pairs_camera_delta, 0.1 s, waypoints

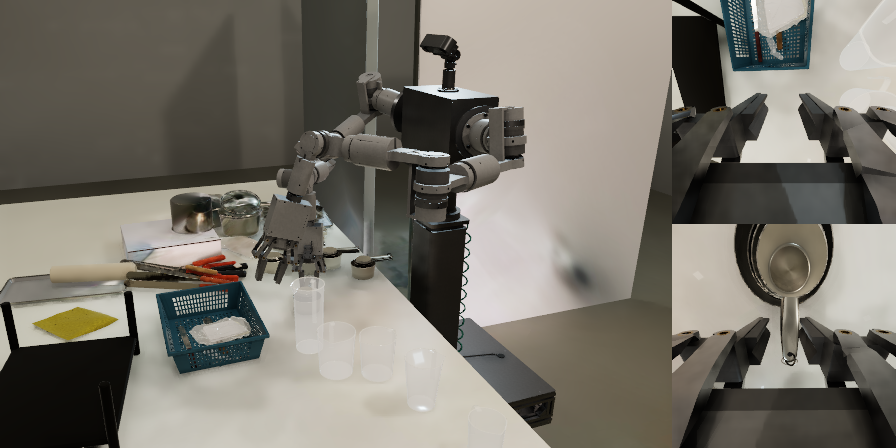R -87 193 1918, 0 94 34, -100 -2 5, 34. L -166 128 1456, -32 91 27, 89 19 42, 37. Camera 900, 0 -94 -34

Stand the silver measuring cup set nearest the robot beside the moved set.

R: position x=+0 y=+1 z=+1 rotation rx=-0.3 ry=-0.2 rz=+0.1 grip=+8 | L: position x=-1 y=-1 z=+2 rotation rx=+0.2 ry=-0.6 rz=-0.6 grip=+1
